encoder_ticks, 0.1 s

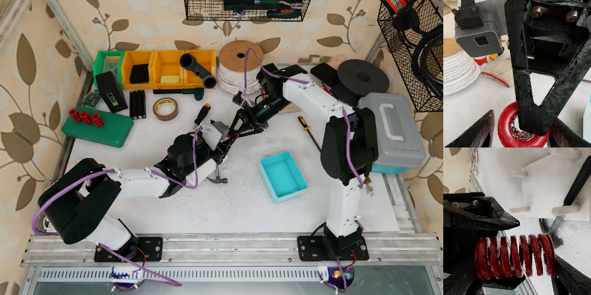R joints 23 118 101 -73 -55 -9, 310 -24 165, -32 76 -57, 36 -45 -81, 50. L joints -44 90 31 50 4 3, 309 -7 165, 67 -72 -16, -74 -67 -5, 40. Camera -114 -4 840, 49 3 -87, 0 -100 -4
2311,3387,3196,1216,1421,1948,50,1548,3071,2406,2613,2089,2079,40

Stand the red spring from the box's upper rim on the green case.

2315,3387,3199,1209,1417,1952,40,1548,3070,2407,2611,2091,2079,24
